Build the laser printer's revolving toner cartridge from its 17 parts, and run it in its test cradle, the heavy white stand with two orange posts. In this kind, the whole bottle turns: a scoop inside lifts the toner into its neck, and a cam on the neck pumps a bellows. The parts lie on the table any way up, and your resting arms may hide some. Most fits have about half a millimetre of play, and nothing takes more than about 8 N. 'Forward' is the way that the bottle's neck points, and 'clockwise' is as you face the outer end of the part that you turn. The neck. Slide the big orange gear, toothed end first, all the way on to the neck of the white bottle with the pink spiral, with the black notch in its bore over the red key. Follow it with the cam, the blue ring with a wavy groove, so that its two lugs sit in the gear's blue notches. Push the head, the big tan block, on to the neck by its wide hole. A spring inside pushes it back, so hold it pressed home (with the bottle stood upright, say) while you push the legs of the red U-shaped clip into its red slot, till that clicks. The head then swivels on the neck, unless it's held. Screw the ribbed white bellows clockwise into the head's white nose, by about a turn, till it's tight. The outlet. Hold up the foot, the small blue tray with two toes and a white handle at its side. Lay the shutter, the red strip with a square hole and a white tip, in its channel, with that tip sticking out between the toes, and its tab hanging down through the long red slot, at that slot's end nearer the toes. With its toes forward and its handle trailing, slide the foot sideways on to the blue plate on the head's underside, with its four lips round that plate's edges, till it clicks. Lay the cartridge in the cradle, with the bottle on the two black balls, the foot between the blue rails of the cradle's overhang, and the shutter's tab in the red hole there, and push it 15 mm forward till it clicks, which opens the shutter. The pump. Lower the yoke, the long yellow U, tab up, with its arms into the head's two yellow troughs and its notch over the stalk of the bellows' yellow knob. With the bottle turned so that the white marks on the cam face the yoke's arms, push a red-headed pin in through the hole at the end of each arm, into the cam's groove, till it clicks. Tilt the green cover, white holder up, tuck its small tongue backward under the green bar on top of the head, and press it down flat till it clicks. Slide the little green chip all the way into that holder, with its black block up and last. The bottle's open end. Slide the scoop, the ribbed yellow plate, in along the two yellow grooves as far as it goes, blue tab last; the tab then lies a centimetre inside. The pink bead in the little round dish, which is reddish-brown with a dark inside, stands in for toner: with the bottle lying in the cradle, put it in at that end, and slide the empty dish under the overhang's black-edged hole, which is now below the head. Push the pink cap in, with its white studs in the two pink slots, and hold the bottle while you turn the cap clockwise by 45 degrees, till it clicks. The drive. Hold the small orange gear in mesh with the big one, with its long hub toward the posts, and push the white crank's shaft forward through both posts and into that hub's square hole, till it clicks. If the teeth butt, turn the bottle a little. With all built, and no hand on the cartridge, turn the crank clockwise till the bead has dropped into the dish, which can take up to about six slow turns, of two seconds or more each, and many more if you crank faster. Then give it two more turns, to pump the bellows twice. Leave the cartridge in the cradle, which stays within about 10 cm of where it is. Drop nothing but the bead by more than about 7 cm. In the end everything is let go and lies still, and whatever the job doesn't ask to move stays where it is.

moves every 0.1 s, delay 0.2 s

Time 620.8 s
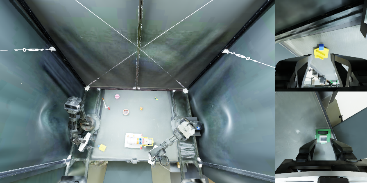C564 R553804231523597489453501412047 L411799255544588481463499407038

R502508499
R501506499
R501503500
hold
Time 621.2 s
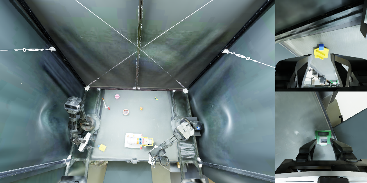C564 R554807231523597489453501412047 L411799255544588481463499407038

hold
hold
R501501500499500500469
R501501500499500500469
R500502501500500501480
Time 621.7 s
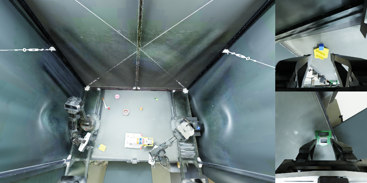C564 R554807230523597488453501412041 L411799255544588481463499407038

R500502501500500500489
R500502502500500500490
R500502502501500500490
R500502502
R501502501
R500502502
R500502502
R500502502
R500502502
R500502502
R500502501
R500488501
R500474501
R497461498
